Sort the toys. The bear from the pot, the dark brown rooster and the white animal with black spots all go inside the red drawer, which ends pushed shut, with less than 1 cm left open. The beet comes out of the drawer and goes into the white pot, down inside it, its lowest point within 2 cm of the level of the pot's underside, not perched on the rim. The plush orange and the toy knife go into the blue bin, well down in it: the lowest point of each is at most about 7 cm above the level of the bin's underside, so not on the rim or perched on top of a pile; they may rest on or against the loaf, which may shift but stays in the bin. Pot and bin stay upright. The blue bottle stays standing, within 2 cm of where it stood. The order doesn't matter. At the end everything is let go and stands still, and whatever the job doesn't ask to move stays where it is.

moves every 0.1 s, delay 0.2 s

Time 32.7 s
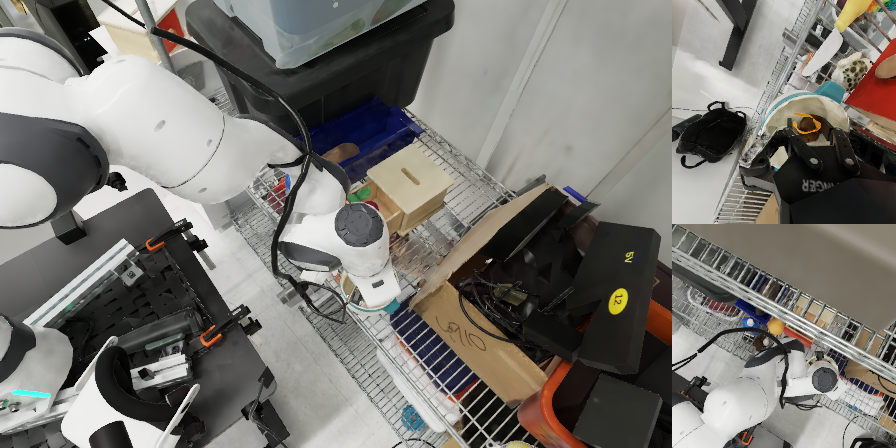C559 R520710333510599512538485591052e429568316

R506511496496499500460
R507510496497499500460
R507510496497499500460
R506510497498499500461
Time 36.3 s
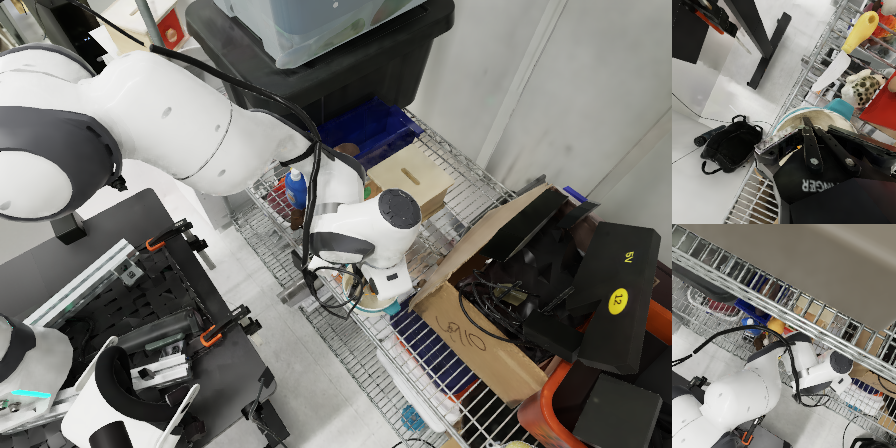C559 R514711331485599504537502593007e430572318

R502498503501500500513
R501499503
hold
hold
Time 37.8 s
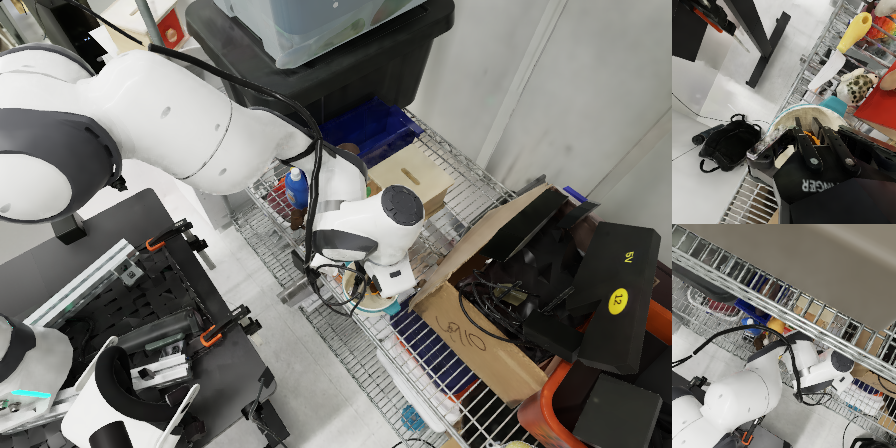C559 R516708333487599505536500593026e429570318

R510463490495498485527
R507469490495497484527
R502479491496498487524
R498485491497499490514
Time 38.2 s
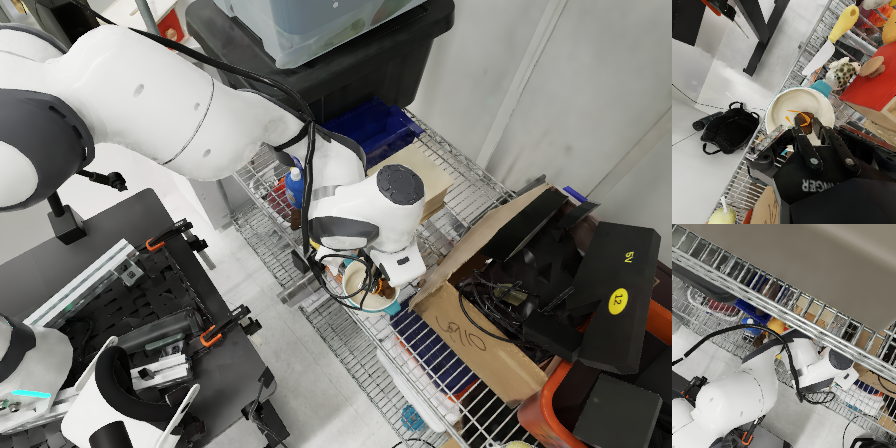C559 R523697332500600502534498594038e426565318

R494490492497499494505
R493492492498500496500
R493493493498500497500
R493493493
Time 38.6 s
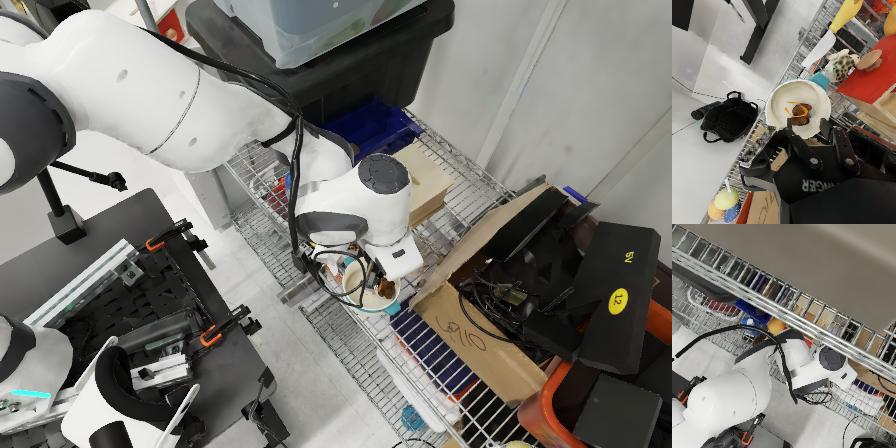C559 R524695331506600500532498595053e424563318

R493493494
R493493494
R493494496
R493496497
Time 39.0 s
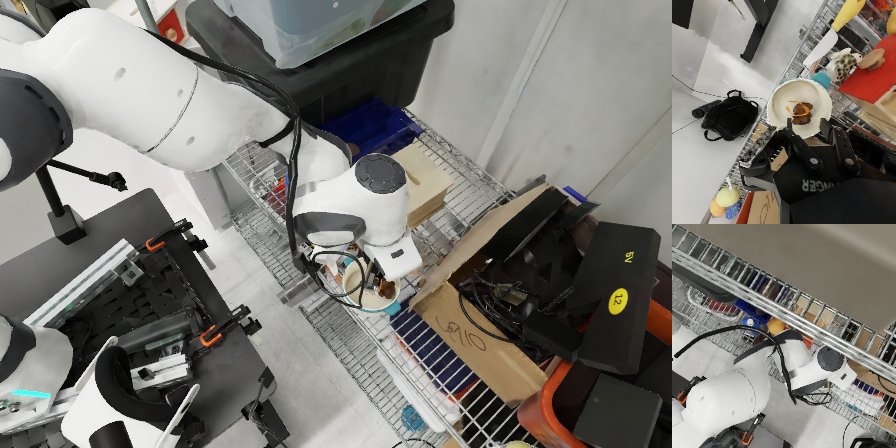C559 R524694330508600500532498595053e423562319

R496498498
R498500498
hold
R502502500
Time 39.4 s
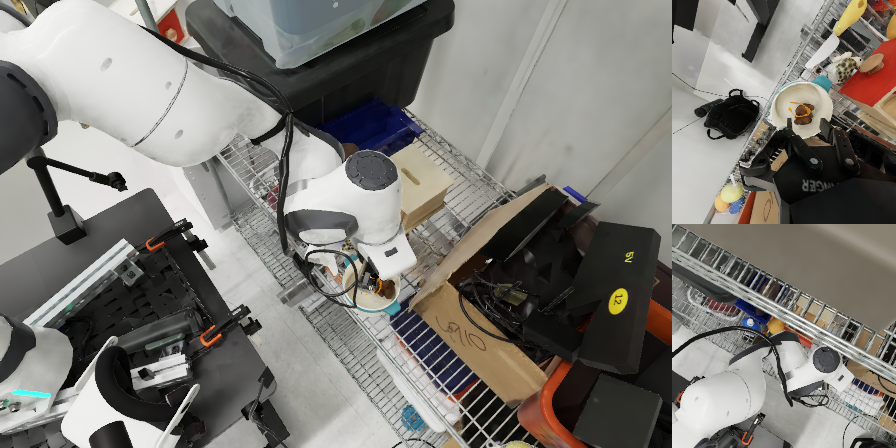C559 R522693330509600499532498595053e421560319

R502501501
R502501501
R502501501
R502501501
R502501501
R502501501
R502501501
R502501501
R502501501
R502501501
R502501501
R502501501
R502502501
R501502501
R501502500
hold
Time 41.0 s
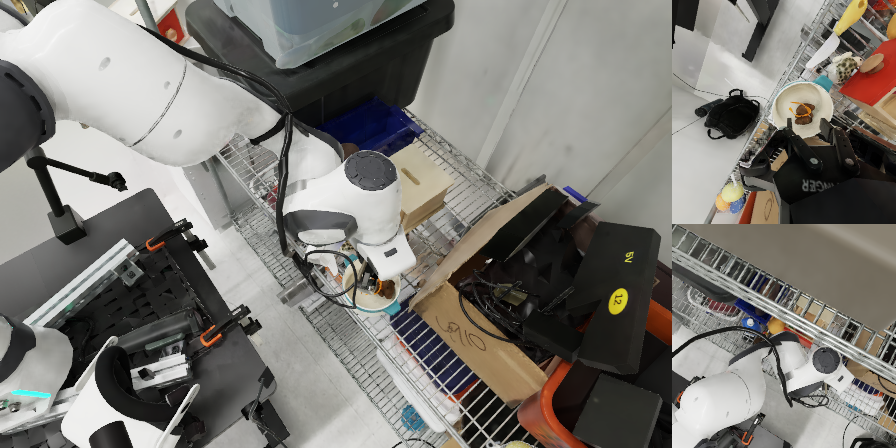C559 R522693329509600499532498595053e421560319

hold
hold
hold
hold
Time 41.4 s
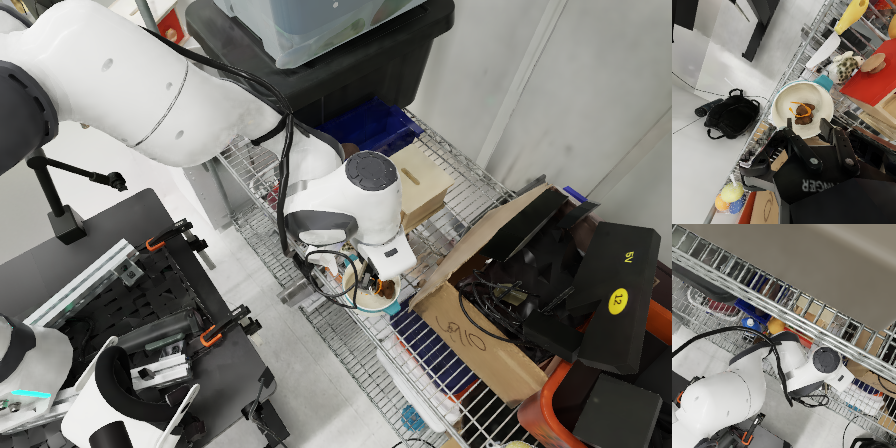C559 R523693329509600499532498595053e422560318

R502507501505498499500
R504514502510496498500
R507521502512494498500
R509525500512493498500
R509527501508495498500
R509526504505496498500
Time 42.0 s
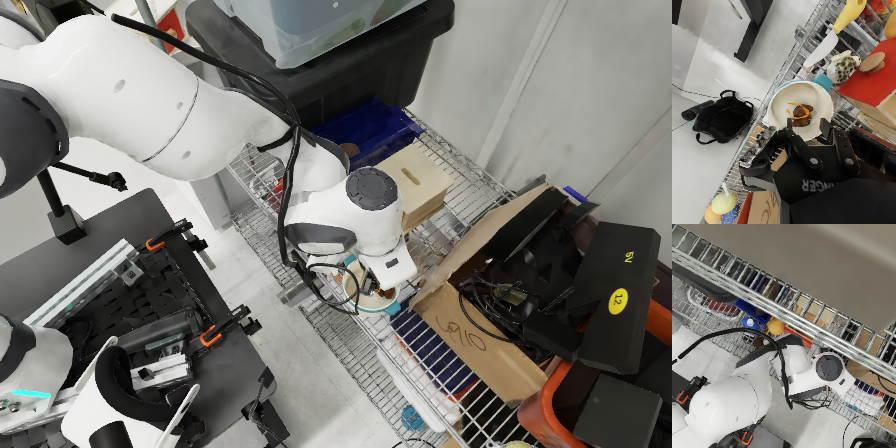C559 R524698330509599508530489595053e425562315

R507521507503497498500
R506518508502497498500
R505515508502497498500
R505513505501497498500
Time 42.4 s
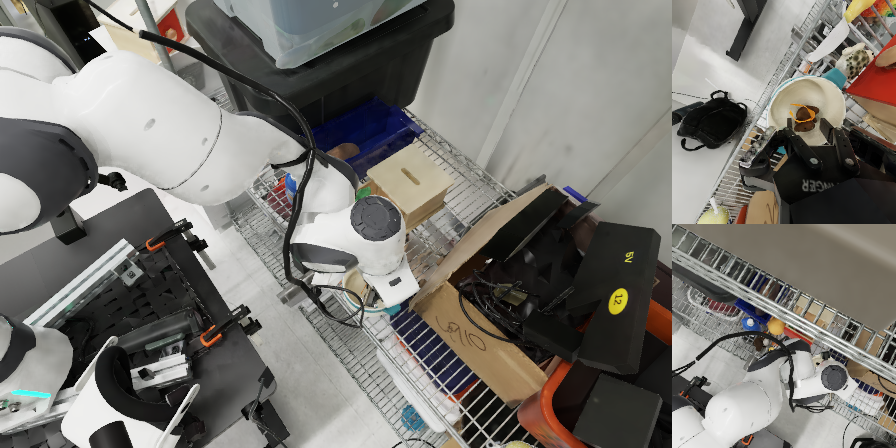C559 R525705330510599512529486595053e430567312

R504510504501497499500
R504509503501497499500
R504508503501497499500
R503507503501498499500
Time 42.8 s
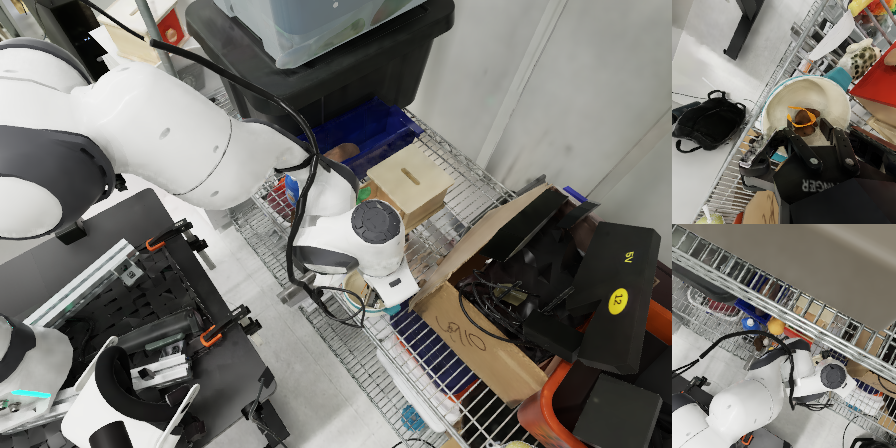C559 R526709331510599512528486595053e431569313

R502508503501498499500
R500510503
R500510503
R499511502
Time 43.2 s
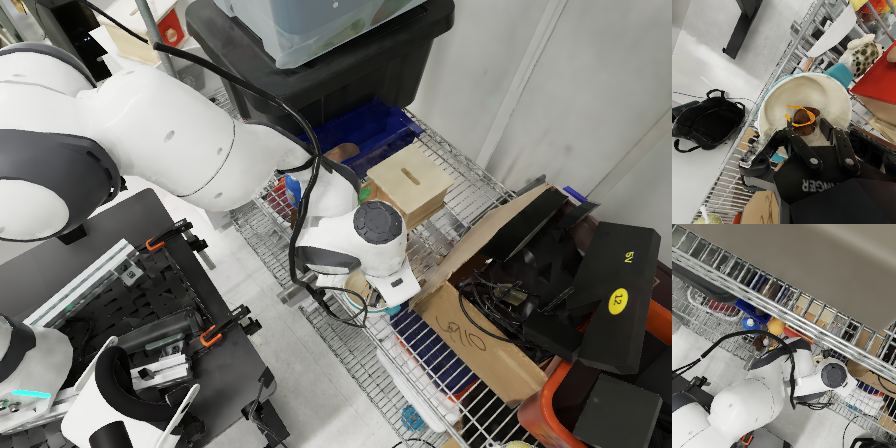C559 R527709331510599512528486595053e431570313

R499510502
R499510502
R499510503501498499487
R499510503501498499487
R498510503501498499490
R499508502
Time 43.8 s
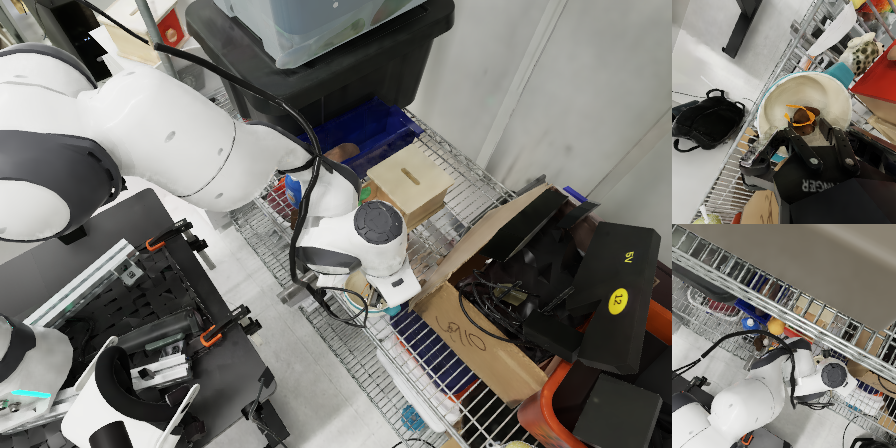C559 R527710331510599512528486595040e432571313

R499506501
R498506501
R498505501
R498505501
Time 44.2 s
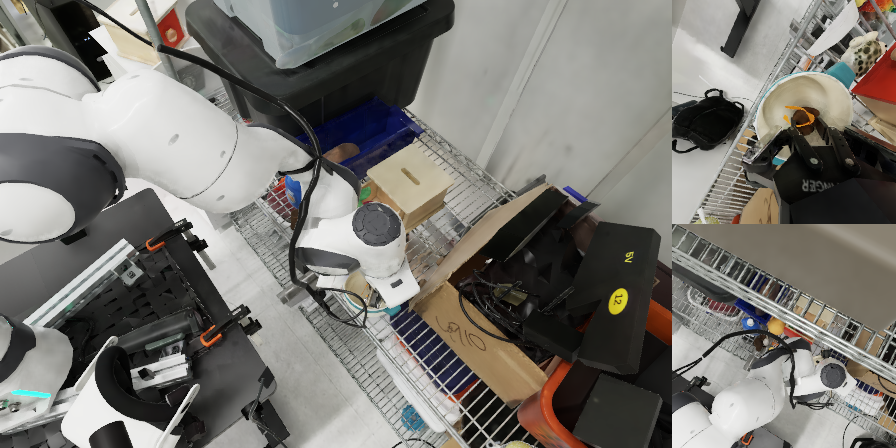C559 R528710331511599512528485595040e432571313

R498505501
R498504501
R498504501
R498504501
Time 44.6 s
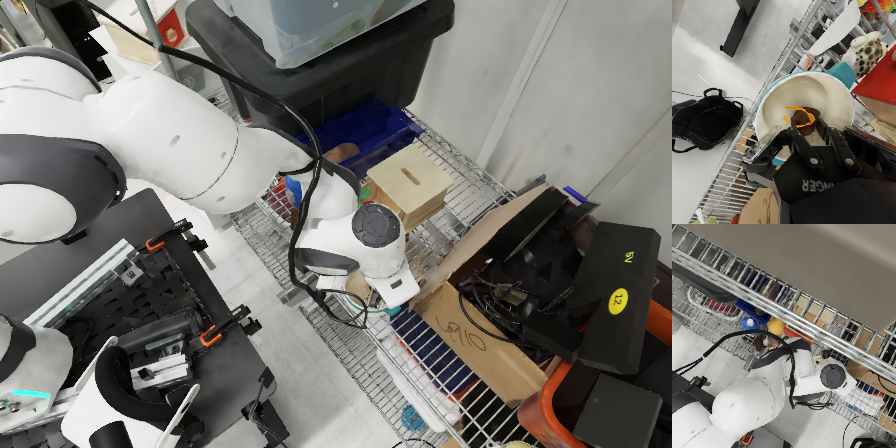C559 R528711331512599513527485595040e432572313

R498504501
R498503501
R498503500
R498503500
R498503500
R498503500
R497501500500499501500
R495500500
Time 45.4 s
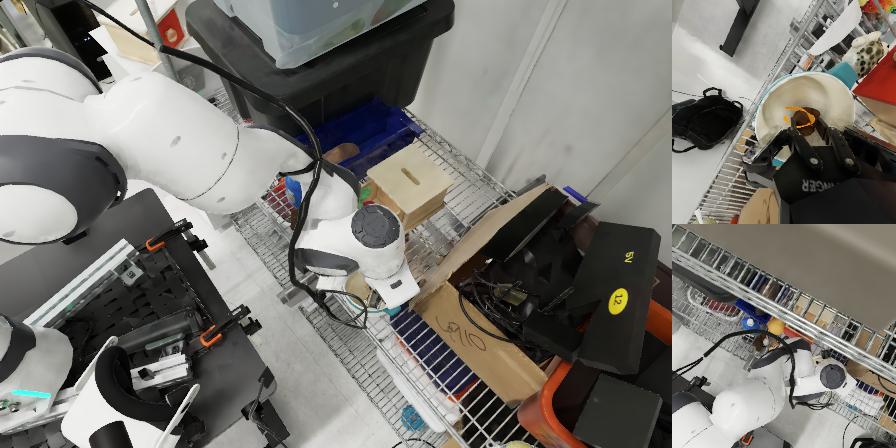C559 R527711331511599513527485595040e432572313

R492499499498499503500
R488499498497499505500
R485499497496499506500
R482499496495499507500
R482499495495500507500
R481499493494500508500
R480499492494501508500
R481498492494501507500
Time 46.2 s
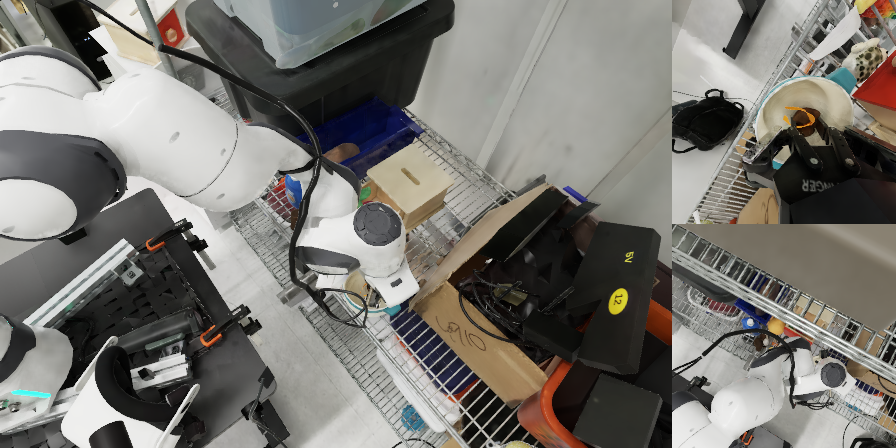C559 R526711332508599512526486596041e432572314

R482498492494501506500
R484498492495501506500
R485498492495501505500
R486498492496501505500
